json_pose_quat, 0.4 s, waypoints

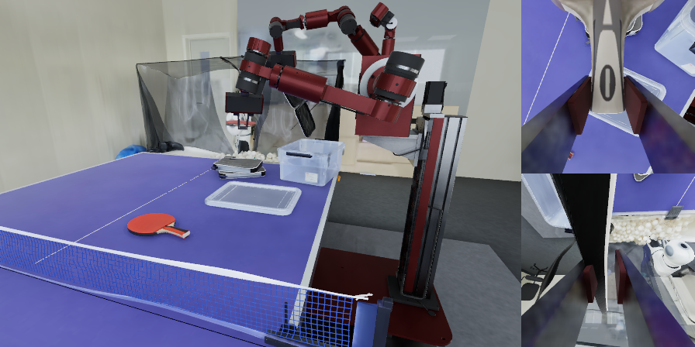R 490 -339 537, 0 -54 -84, 100 -3 1, 15. L 571 57 323, 20 -30 -93, -90 -43 -5, 30. Camera 89 1238 482, 31 -91 -29, -95 -32 0
{"right": {"position": [0.490, -0.339, 0.537], "rotation": [0.199, 0.691, 0.667, -0.195], "gripper": 0.015}, "left": {"position": [0.571, 0.057, 0.323], "rotation": [0.074, 0.828, -0.529, 0.167], "gripper": 0.030}}

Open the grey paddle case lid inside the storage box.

{"right": {"position": [0.487, -0.338, 0.541], "rotation": [0.216, 0.701, 0.648, -0.203], "gripper": 0.000}, "left": {"position": [0.572, 0.058, 0.323], "gripper": 0.000}}
